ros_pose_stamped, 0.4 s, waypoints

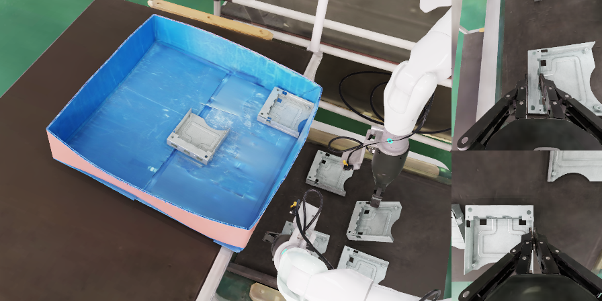R 348 -119 96, -6 3 -100, -1 -100 -3, 2. L 533 94 121, 20 -57 -80, -97 0 -24, 20. Camera 431 698 1239, 24 -57 -79, -92 -39 0
right_pose: {position: {x: 0.3481, y: -0.1192, z: 0.0964}, orientation: {x: -0.999, y: 0.003, z: 0.031, w: 0.014}}
right_gripper: {position: 0.0018}
left_pose: {position: {x: 0.5329, y: 0.0940, z: 0.1206}, orientation: {x: 0.643, y: -0.697, z: 0.291, w: 0.126}}
left_gripper: {position: 0.0202}

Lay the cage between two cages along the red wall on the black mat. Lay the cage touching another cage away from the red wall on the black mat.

right_pose: {position: {x: 0.3334, y: -0.1211, z: 0.0724}, orientation: {x: -0.999, y: 0.000, z: 0.031, w: 0.012}}
right_gripper: {position: 0.0000}
left_pose: {position: {x: 0.5339, y: 0.0895, z: 0.0806}, orientation: {x: 0.642, y: -0.698, z: 0.287, w: 0.134}}
left_gripper: {position: 0.0000}
